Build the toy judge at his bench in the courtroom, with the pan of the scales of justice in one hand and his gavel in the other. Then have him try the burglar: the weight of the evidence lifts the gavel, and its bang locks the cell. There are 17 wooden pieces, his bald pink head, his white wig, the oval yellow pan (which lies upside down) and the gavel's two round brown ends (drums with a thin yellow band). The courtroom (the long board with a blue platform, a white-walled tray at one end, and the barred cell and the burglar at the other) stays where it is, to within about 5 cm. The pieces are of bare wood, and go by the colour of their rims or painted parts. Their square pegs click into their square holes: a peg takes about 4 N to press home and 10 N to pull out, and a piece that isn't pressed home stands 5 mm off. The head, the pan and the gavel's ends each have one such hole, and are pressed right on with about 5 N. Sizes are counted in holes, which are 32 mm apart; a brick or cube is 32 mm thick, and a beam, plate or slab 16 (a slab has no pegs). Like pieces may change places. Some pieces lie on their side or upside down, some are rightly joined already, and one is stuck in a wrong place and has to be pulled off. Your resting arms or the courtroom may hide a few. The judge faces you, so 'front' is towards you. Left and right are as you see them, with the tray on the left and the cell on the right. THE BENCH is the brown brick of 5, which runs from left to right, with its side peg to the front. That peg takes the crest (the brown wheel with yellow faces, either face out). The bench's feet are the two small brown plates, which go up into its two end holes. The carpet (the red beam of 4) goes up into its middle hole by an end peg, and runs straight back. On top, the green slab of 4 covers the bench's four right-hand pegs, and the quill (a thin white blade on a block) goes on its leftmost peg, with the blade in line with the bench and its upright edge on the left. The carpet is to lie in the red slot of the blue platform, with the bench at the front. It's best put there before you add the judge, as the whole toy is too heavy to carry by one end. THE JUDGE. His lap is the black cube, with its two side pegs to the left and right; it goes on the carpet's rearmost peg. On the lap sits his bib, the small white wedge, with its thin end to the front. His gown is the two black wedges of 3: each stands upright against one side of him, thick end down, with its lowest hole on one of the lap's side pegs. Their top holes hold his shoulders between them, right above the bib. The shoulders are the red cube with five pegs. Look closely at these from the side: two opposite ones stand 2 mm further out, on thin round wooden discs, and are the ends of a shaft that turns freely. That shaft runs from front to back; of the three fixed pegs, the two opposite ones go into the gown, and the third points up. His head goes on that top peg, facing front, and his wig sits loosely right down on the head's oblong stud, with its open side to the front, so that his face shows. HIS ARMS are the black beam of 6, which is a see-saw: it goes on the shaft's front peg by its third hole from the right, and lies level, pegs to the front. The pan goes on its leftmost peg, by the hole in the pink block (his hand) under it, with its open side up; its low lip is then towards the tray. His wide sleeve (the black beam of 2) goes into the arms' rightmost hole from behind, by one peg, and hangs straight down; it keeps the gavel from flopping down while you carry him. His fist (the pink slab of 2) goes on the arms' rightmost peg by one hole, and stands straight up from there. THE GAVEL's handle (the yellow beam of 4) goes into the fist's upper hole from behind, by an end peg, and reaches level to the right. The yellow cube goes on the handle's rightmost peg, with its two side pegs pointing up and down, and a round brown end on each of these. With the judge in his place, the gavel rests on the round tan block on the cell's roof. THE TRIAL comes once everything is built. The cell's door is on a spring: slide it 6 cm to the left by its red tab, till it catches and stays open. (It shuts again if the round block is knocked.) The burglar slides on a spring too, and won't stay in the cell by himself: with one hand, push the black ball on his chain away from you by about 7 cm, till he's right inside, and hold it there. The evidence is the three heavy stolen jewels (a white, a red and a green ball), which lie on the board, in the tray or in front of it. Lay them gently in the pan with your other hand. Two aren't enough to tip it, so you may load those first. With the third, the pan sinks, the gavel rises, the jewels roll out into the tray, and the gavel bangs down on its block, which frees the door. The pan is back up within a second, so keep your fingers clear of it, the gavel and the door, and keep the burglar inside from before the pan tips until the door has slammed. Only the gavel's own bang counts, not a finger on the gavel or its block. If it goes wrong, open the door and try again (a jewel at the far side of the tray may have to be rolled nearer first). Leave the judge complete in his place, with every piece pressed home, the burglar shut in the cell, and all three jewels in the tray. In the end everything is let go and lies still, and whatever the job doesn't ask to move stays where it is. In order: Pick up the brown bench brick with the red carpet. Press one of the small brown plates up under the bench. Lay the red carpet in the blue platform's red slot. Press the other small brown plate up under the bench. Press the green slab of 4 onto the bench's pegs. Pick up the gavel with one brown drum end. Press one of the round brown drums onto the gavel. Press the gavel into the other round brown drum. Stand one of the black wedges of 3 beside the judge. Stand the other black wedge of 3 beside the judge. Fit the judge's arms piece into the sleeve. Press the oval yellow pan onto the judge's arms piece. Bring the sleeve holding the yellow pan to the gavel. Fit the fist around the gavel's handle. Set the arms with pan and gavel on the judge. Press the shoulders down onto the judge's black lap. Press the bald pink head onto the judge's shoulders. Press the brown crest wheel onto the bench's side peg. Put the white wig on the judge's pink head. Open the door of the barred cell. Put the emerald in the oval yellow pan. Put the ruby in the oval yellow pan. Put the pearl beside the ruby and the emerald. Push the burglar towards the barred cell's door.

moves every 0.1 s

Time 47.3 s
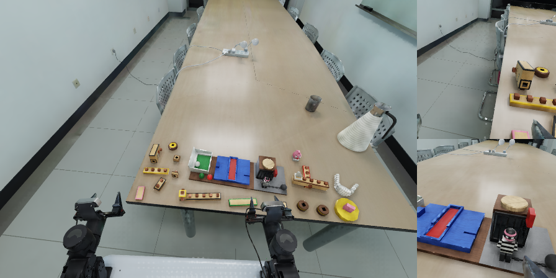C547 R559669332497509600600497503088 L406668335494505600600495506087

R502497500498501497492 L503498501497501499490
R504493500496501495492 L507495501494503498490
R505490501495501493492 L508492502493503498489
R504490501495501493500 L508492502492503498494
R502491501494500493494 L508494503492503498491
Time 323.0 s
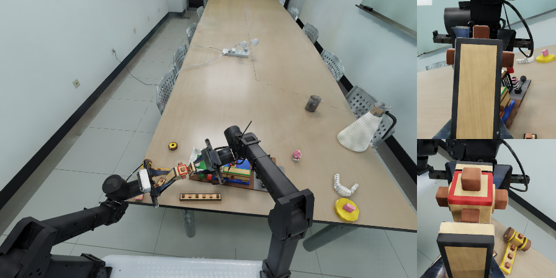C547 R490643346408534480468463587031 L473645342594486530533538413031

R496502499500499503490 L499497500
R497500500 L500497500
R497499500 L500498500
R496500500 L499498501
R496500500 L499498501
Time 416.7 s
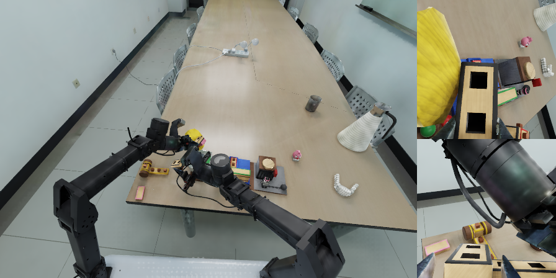C547 R476643353416522549550496587052 L491649382577550540564433461031

R500500500500501500460
R500500500500501500460
R500500500500500500462
R500500499500500500470
R500500499500500500470
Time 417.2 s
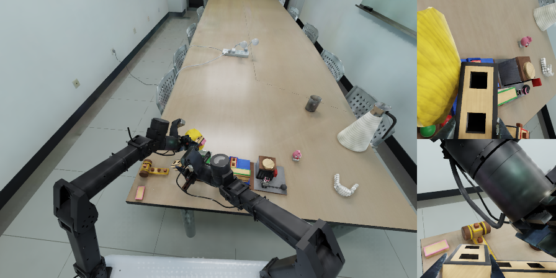C547 R476643353416522550550496586031 L491649382577550540564433461031

R500500499500500500470
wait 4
L499500500500499500515
L499500500500499500515
L499500500500499500513
R500498501 L499502498
R500498501 L499503498
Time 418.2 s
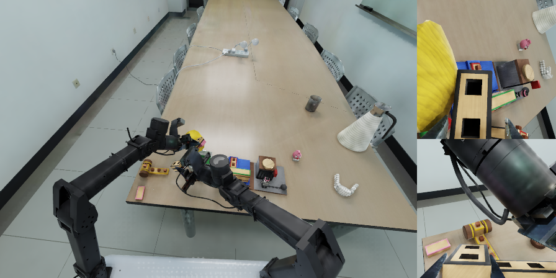C547 R476643353416523550550497586031 L491648382577549541564433461044

R500498501 L499503498
R501498501 L499503499
R501497501 L499504498
R500498501 L500503498
R500498501 L500503498
R500498501 L500503499
R501498501 L499503499
R500498501 L499503499
R500498501 L499503499
R500498501 L500503499
R500498501 L500503498
R500498501 L500503498
R500498501 L499503499
R500498501 L499502499
R500498501 L500502499
R500498500 L500503498
L499503499
L499502499
L500502498
L500502498
L499502499
L499502499
L500502499
L500502498
L500502499
L499502499
L499502499
L492496495
L484490492
L477486487500500500509
L473486485500501501509
L471493481498500503510
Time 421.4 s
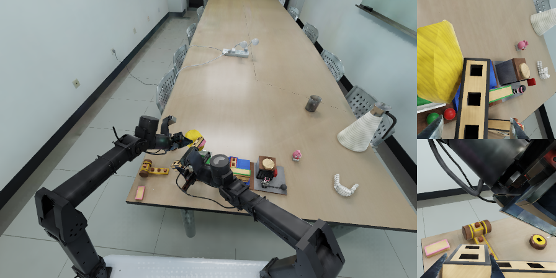C547 R476643353416522550550497586031 L482642378576549543564433462053

L468499479496499505506
L467503478495498507500
L467509478495496509500
L468516477494494511500
L467520477493493512500
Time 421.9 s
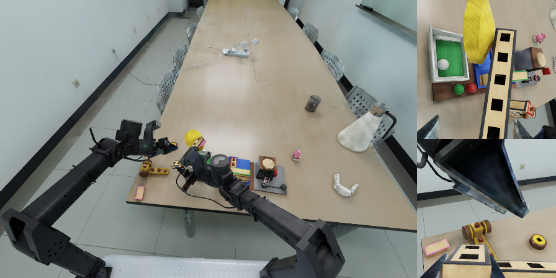C547 R476643353416522550550497586031 L467642368567559545574439471058

L477516484495496509500
L477518485495496510500
L474521481494496511500
L469524477493494513500
L479517484495496509500
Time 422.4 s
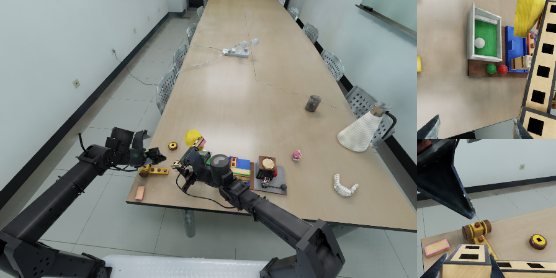C547 R476643353416522550550497586031 L455648360553571546584449481058

L480520486494497510500
L476525485493496512500
L472529481492495514500
L471530482492495514500
L471532484492496514500
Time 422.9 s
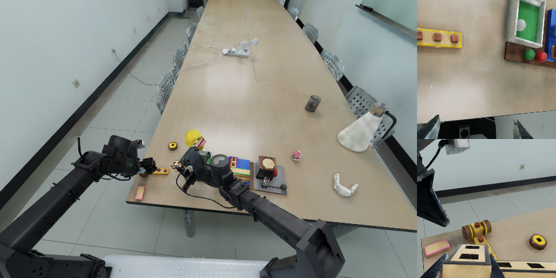C547 R476643353416522550550497586031 L445658354536582543593464491058

L474532486492496514500
L475533488492497515500
L474534488491497515500
L475532489492497514500
L475533488491498515500
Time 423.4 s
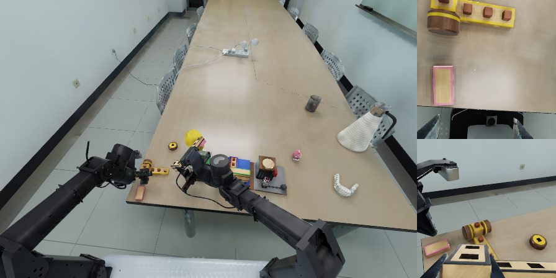C547 R476643353416522550550497586031 L434671350516592536598483499058

L476532488491498515500
L478529489491498513500
L483526492493499510500
L488523495495500507500
L491520497496500505500
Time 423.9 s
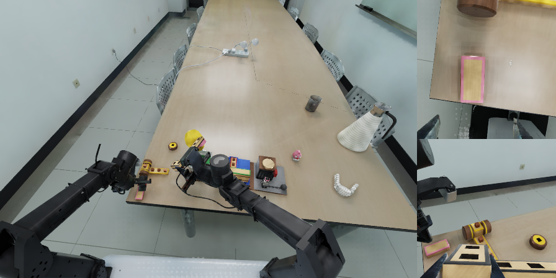C547 R476643353416522550550497586031 L427681347502596529600497503058

L493517497497500504500
L494514497497500504500
L495512497497500503500
L496512498497501502500
L497512498497501502500
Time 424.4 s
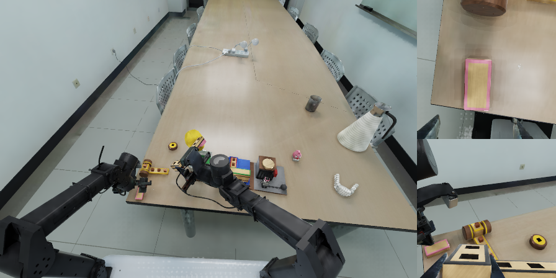C547 R476643353416522550550497586031 L426685348500596529600499503058

L498513498
L498513498
L497510497
L497506496
L497505496
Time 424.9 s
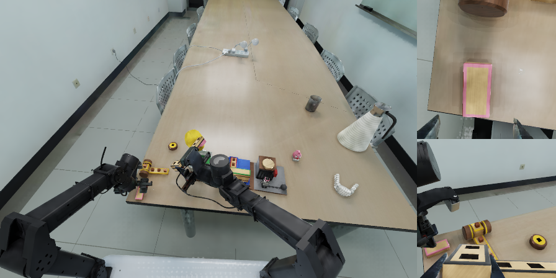C547 R476643353416522550550497586031 L426688348500596529600499503058

L498505495
L497505495
L497505495
L497505495
L497505495
L498505495
L498504496
L498503497
L498502498
L498502497
L499502497
L499502498
L499502498
L499502498
L499502498
L499502498
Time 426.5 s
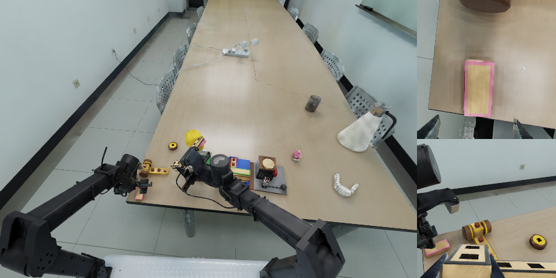C547 R476643353416522550550497586031 L426689348499596527600500502058

L499501498
L499501498
L499501498
L499501498
L499501498
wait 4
L500509503
L500518505
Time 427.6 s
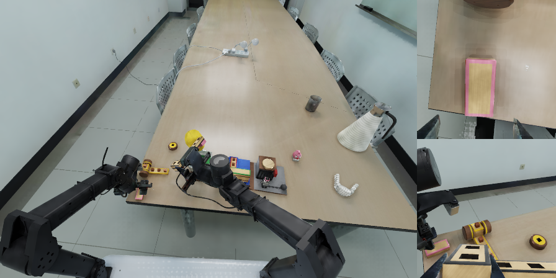C547 R476643353416522550550497586031 L425691347499597526600501502058

L500514505
L501511506
L501512507
L501513506
L501510506
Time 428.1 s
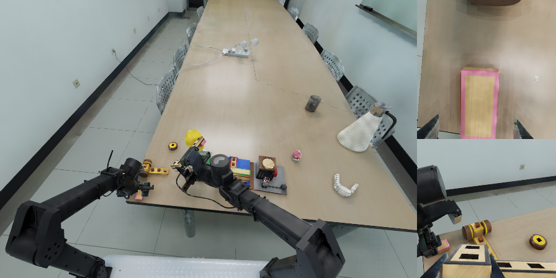C547 R476643353416522550550497586031 L425698349498597525600501502058

L501508506
L501508504
L501506504
L501506504
L501507504
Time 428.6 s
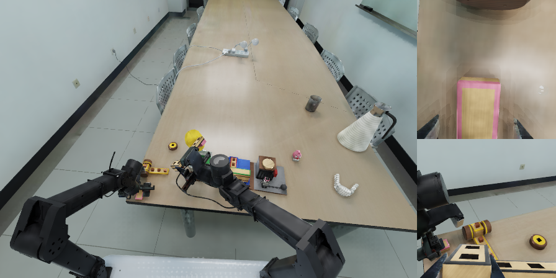C547 R476643353416522550550497586031 L425701350498597526600501502058

L501505503
L501502503
L501501502
L501501502
L501501502
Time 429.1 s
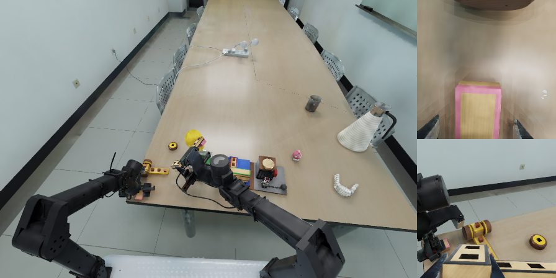C547 R476643353416522550550497586031 L425702350498597526600501502058

L501501501
L501500502
hold
L502500501
L502500501
L502500502
L501500502
L502500502
L502499502
L502499502
L502499502
L502500502
L502499502
L502499501
L501499501
hold
L502499501
L502499501
L501499501
hold
L502499501
L502499501
L502499501
L501499501501500499460
L501499501501500499460
L502500501501500499460
